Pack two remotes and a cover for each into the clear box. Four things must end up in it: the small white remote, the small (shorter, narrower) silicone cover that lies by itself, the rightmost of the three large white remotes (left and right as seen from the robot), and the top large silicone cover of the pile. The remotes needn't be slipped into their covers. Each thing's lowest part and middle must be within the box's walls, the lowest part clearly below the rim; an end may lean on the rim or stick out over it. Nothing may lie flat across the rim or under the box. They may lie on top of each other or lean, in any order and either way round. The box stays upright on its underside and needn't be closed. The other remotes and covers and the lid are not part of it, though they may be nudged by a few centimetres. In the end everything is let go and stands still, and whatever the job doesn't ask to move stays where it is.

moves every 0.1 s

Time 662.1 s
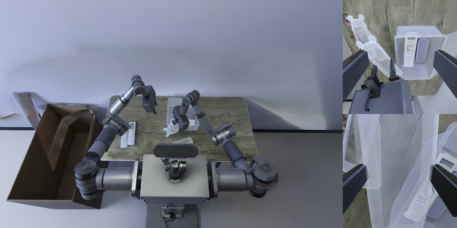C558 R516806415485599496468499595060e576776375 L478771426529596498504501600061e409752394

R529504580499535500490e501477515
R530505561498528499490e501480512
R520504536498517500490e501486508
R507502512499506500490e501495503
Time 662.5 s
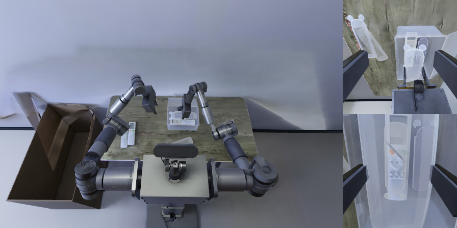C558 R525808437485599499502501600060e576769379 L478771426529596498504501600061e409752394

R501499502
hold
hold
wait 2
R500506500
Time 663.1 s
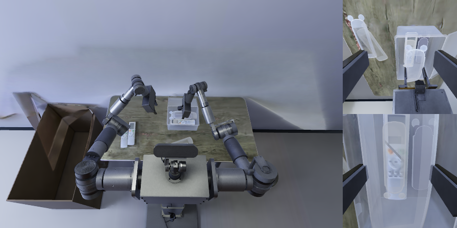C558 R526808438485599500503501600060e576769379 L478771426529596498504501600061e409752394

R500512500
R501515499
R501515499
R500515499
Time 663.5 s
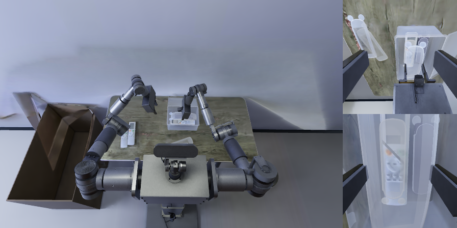C558 R525814438485599500503500600060e576771378 L478771426529596498504501600061e409752394

R500513499
R501513499
R501514500
R500515500
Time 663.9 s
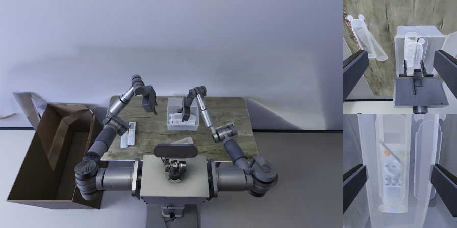C558 R525819438485599500503500600060e577774377 L478771426529596498504501600061e409752394

R500515499
R500515499
R501514499
R501509499
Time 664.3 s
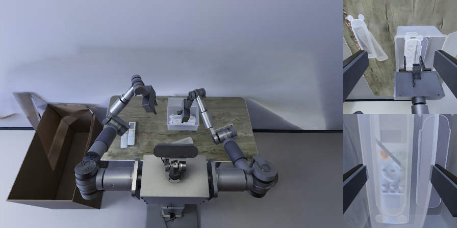C558 R525825438485599500503500600060e577776375 L478771426529596498504501600061e409752394

R500506499
R500503500500500500514
R500501500500500500512
R500500500500500500508
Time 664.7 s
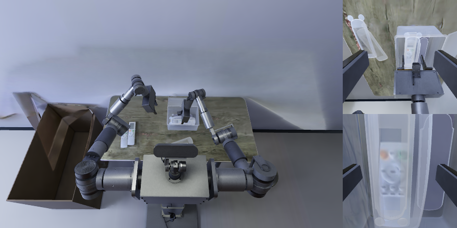C558 R525826438485599500503501600072e577776375 L478771426529596498504501600061e409752394

hold
hold
hold
R500485500
R500470500
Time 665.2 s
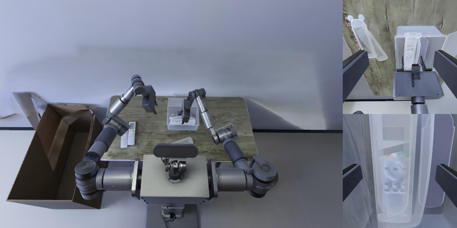C558 R526823437486599499503501600072e577775376 L478771426529596498504501600061e409752394

R499463502
R500463502
R512458497
R525453493
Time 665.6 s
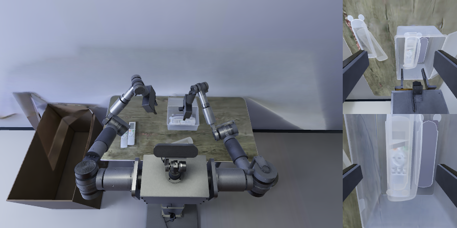C558 R529806436486599499502502600072e578770379 L478771426529596498504501600061e409752394

R536457492
R541461490e518498505
R543464489e519498505
R543466487
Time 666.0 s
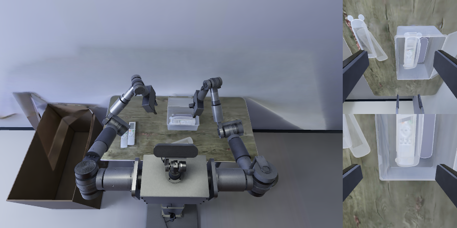C558 R546789431486599499503501600072e585768382 L478771426529596498504501600061e409752394

R527481494
R508495501
hold
hold
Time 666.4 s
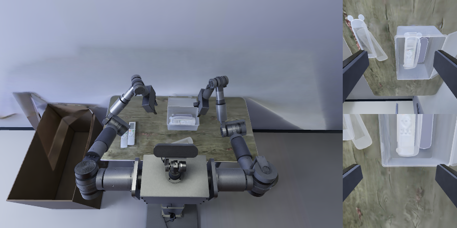C558 R551786430486599500504501600072e589767383 L478771426529596498504501600061e409752394

hold
hold
hold
hold
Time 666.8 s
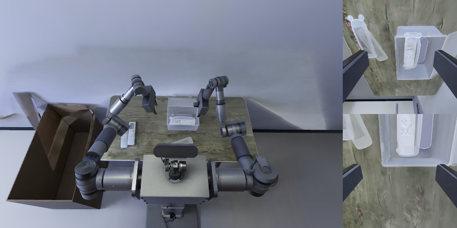C558 R551786430486599500504501600072e589767383 L478771426529596498504501600061e409752394

hold
hold
hold
hold
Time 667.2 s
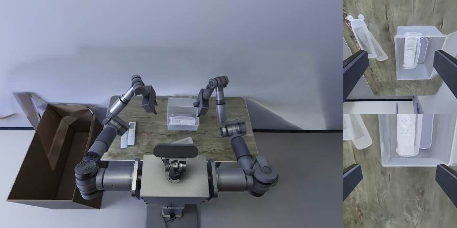C558 R551786430486599500504501600072e589767383 L478771426529596498504501600061e409752394

hold
hold
hold
hold
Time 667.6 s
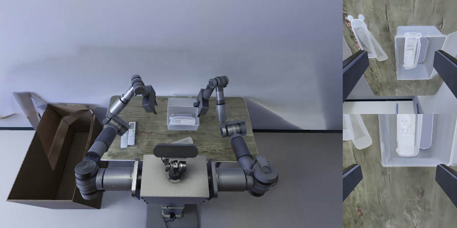C558 R551786430486599500504501600072e589767383 L478771426529596498504501600061e409752394

done
